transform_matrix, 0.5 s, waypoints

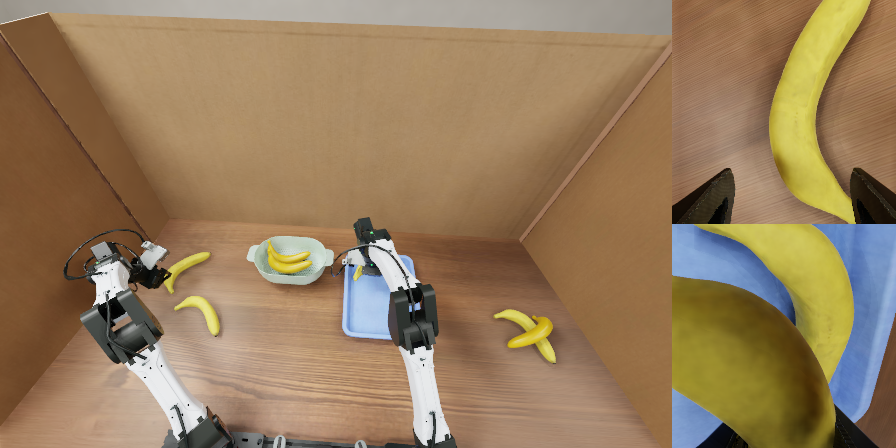R 526 -145 84, 31 -23 -92, 93 -12 35, 33. L 458 607 79, 61 -6 -79, -33 -93 -18, 58. Camera -49 -19 901, 69 3 -72, 6 -100 2
right matrix: 0.194 0.930 0.311 0.526 0.964 -0.123 -0.234 -0.145 -0.180 0.345 -0.921 0.084; gripper: 0.033
left matrix: 0.724 -0.326 0.607 0.458 -0.369 -0.928 -0.058 0.607 0.582 -0.182 -0.792 0.079; gripper: 0.058

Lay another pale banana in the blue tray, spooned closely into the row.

right matrix: 0.203 0.924 0.324 0.524 0.957 -0.117 -0.265 -0.146 -0.207 0.364 -0.908 0.059; gripper: 0.000
left matrix: 0.726 -0.327 0.605 0.470 -0.368 -0.928 -0.060 0.606 0.581 -0.179 -0.794 0.060
